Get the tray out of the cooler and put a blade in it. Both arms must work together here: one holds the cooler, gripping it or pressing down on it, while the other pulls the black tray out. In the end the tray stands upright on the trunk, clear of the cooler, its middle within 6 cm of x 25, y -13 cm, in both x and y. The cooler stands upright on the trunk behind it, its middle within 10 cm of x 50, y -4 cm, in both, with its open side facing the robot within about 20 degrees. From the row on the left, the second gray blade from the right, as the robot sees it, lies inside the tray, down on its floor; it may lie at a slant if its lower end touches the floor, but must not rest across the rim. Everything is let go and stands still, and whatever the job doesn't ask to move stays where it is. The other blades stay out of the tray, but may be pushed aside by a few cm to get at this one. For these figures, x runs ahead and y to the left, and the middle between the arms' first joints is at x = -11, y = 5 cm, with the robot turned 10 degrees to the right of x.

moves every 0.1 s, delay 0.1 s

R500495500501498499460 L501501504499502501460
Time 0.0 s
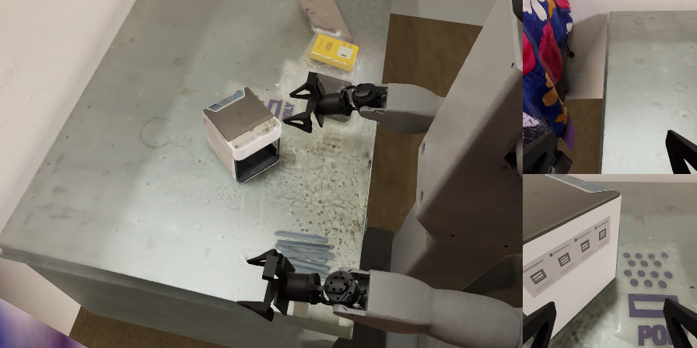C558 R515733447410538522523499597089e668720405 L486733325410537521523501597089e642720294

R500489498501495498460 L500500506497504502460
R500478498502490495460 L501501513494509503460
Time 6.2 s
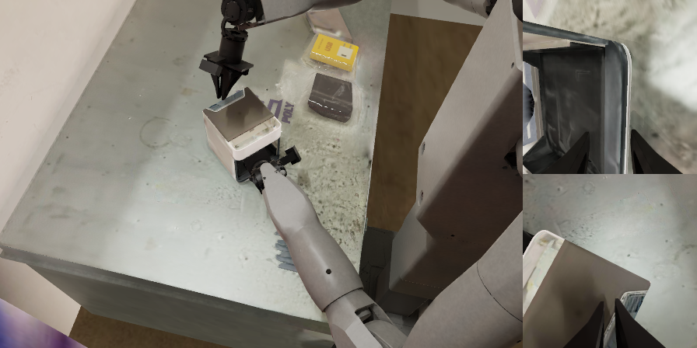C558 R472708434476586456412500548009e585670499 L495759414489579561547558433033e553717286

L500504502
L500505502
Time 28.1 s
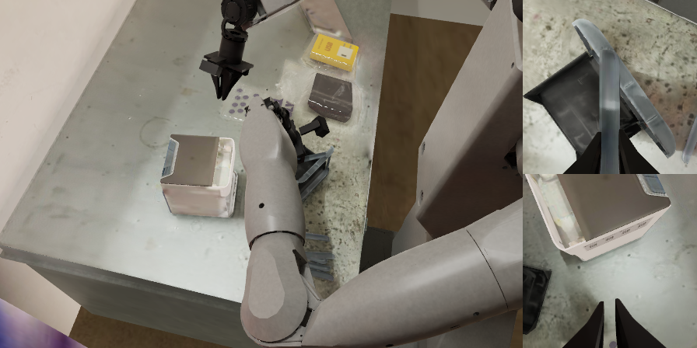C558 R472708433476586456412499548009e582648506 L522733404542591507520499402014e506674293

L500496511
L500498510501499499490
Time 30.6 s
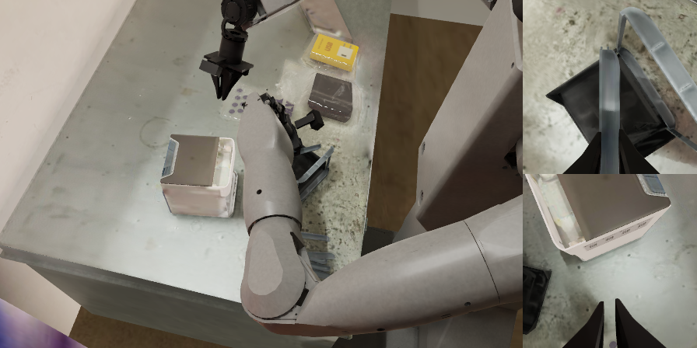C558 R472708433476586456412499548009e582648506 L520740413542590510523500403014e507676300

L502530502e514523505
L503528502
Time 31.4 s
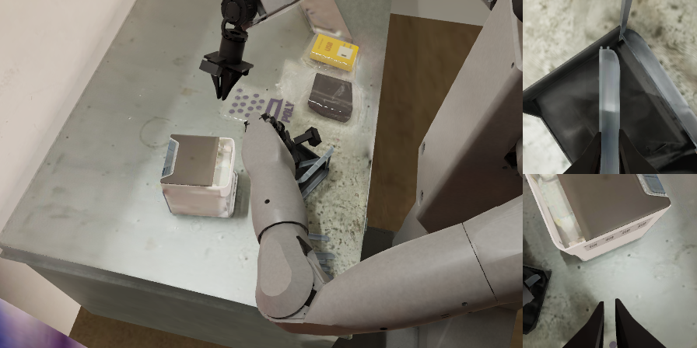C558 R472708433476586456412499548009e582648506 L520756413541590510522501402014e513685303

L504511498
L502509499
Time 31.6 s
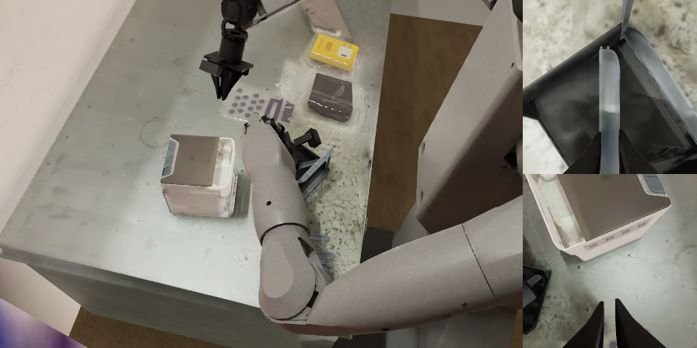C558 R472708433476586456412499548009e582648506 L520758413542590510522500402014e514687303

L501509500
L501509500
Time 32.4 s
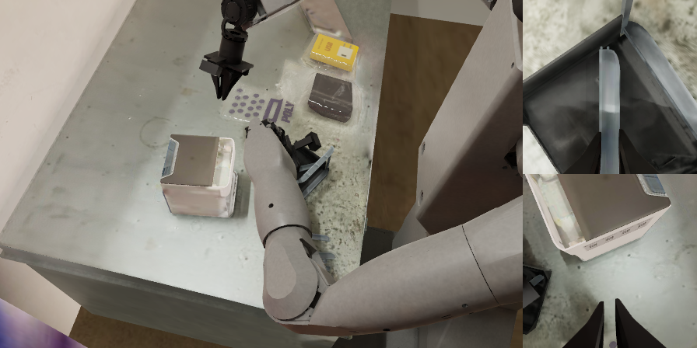C558 R472708433476586456412499548009e582648506 L521761413542590510522501402014e515689303

hold
L500501500500501500517
L500501500500501500517
L500500500499500500515
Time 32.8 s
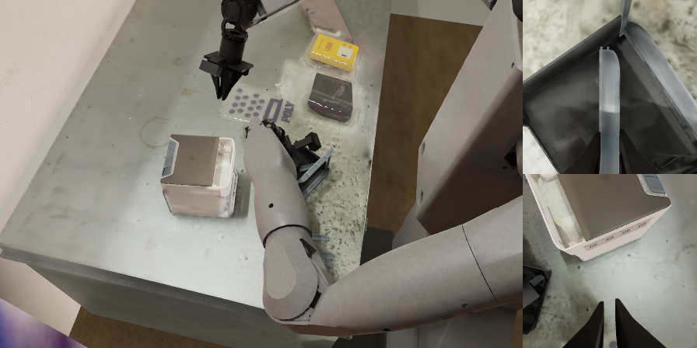C558 R472708433476586456412499548009e582648506 L521761413542590510522501402021e515689303

hold
hold
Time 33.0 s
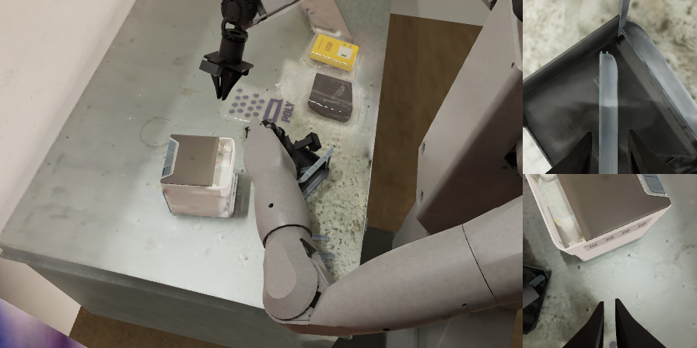C558 R472708433476586456412499548009e582648506 L521761413542590509521500402029e515689303

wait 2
L500498500
L500496500
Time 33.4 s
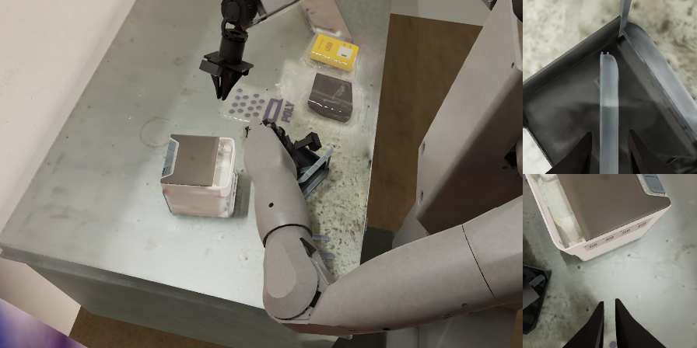C558 R472708433476586456412499548009e582648506 L521761413542590509521500402029e516689304

L500489500
L499482500
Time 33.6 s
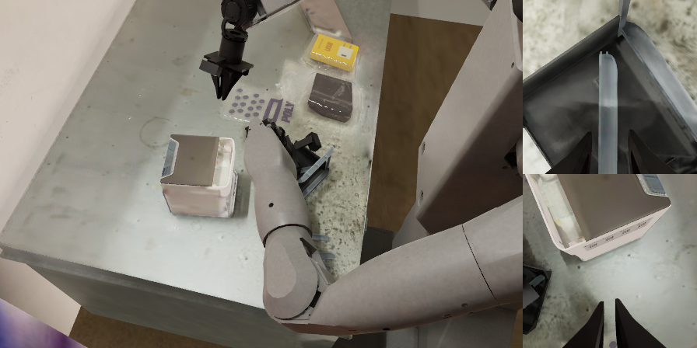C558 R472708433476586456412499548009e582648506 L521761413542590509521499402029e515689304

L499466501
L494450503
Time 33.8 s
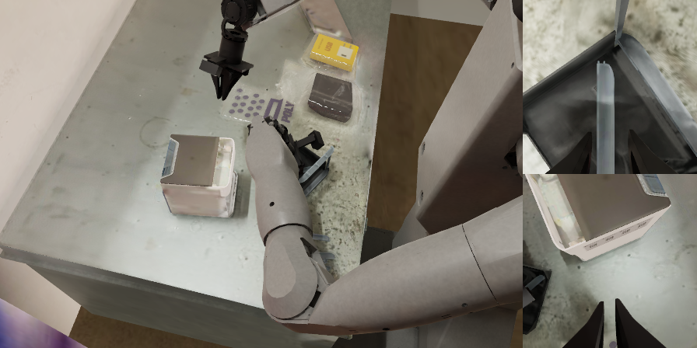C558 R472708433476586456412499548009e582648506 L523758413543590508521498402029e515688303

L490441502
L490439501
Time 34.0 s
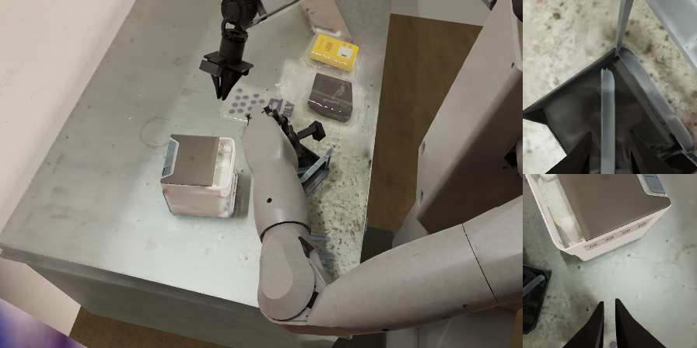C558 R472708433476586456412499548009e582648506 L522747414543590508521498402029e512685303

L492445493
L491451487
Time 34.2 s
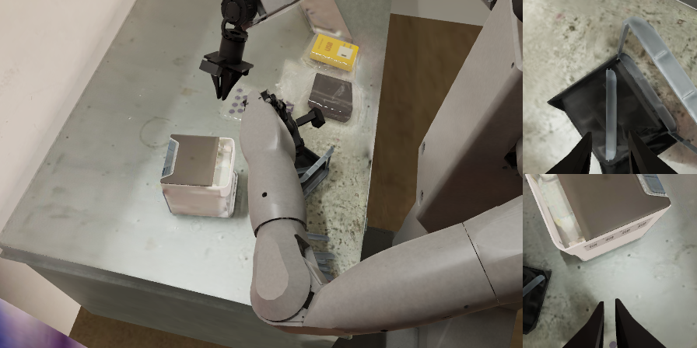C558 R472708433476586456412499548009e582648506 L521735414543590508521499402029e510681302

L490466484
L491478485e488474484
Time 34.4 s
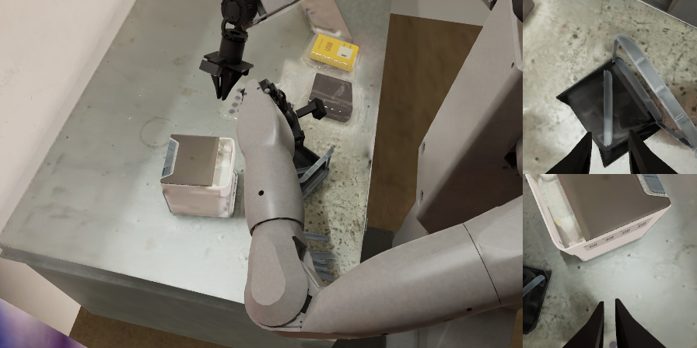C558 R472708433476586456412499548009e582648506 L520726412543590509520500402029e507677299

L495491491e490480490
L495497495
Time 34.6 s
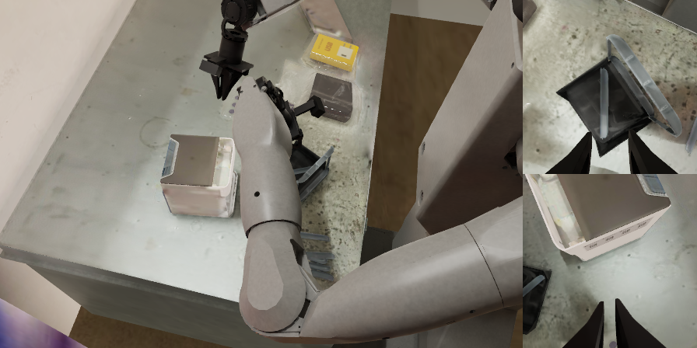C558 R472708433476586456412499548009e582648506 L519723409544590508521499402029e506673297

L495494501
hold
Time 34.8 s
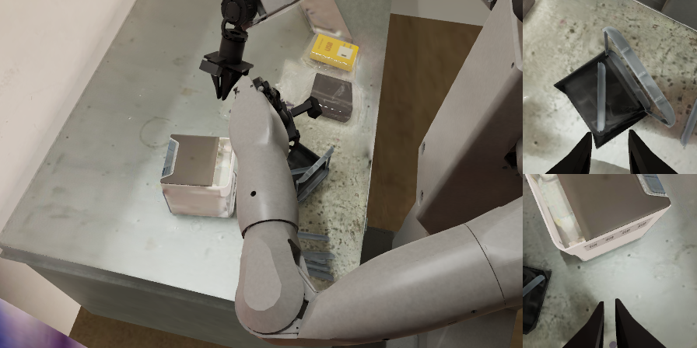C558 R472708433476586456412499548009e582648506 L516721408542590509522499402029e504670296

hold
hold
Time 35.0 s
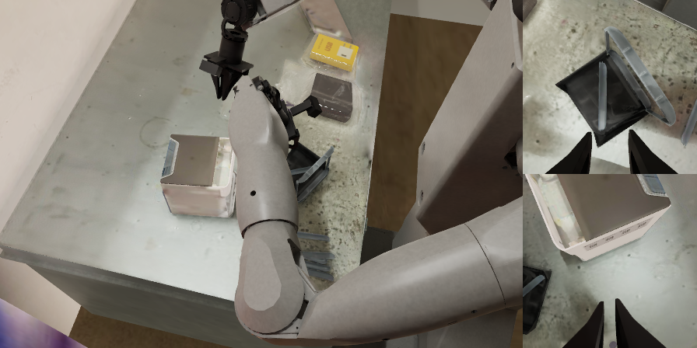C558 R472708433476586456412499548009e582648506 L516721408542590509522500402029e504670296

hold
hold
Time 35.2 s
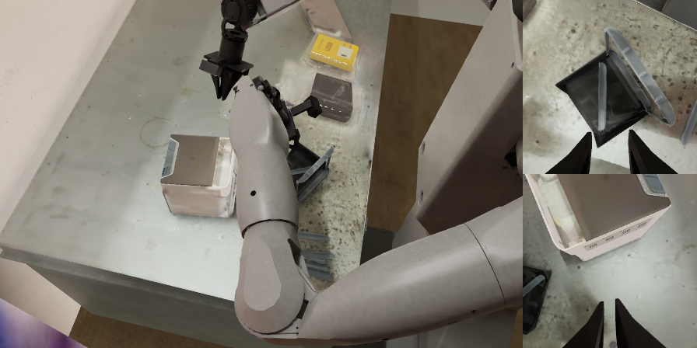C558 R472708433476586456412499548009e582648506 L516721408542590509522500402029e504670296

hold
hold
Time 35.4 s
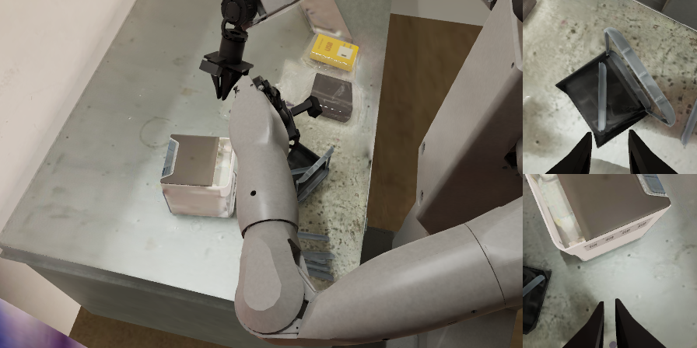C558 R472708433476586456412499548009e582648506 L517721408542590509522500402029e504670296

hold
hold
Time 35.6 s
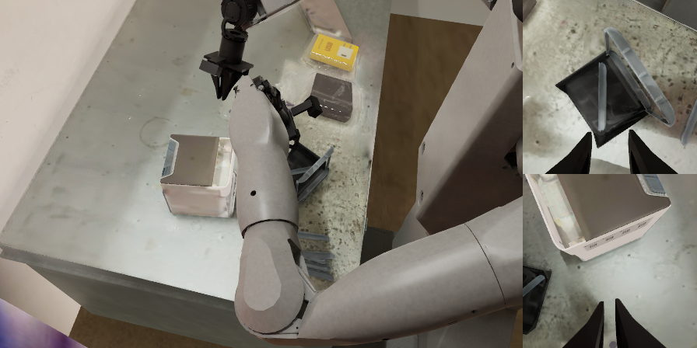C558 R472708433476586456412499548009e582648506 L517721408542590509522500402029e504670296

hold
hold
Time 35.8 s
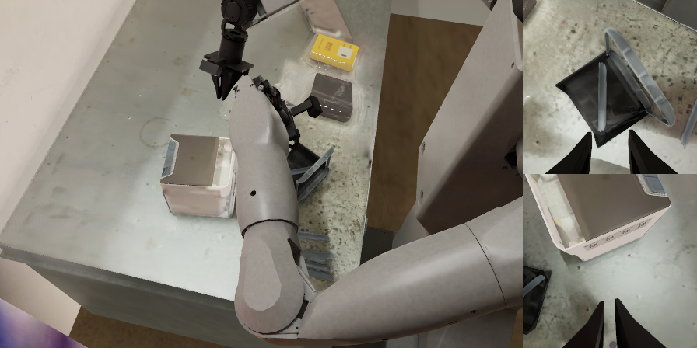C558 R472708433476586456412499548009e582648506 L517721408542590509522500402029e504670296

hold
hold
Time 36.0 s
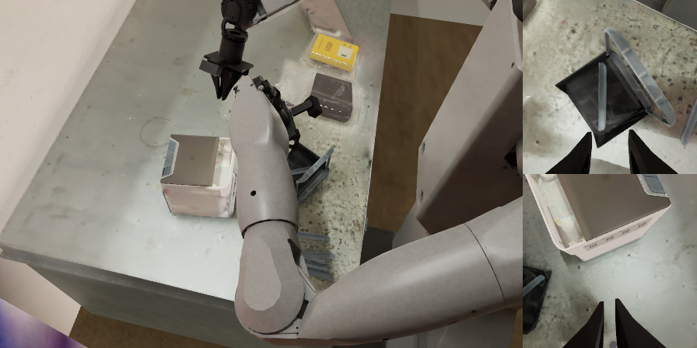C558 R472708433476586456412499548009e582648506 L517721408542590509522500402029e504670296

hold
hold
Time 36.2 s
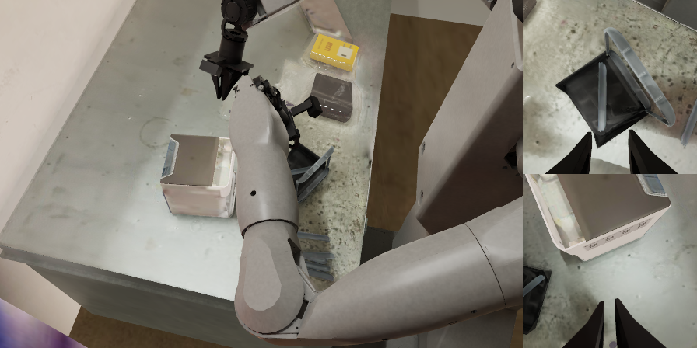C558 R472708433476586456412499548009e582648506 L517721408542590509522500402029e504670296

done
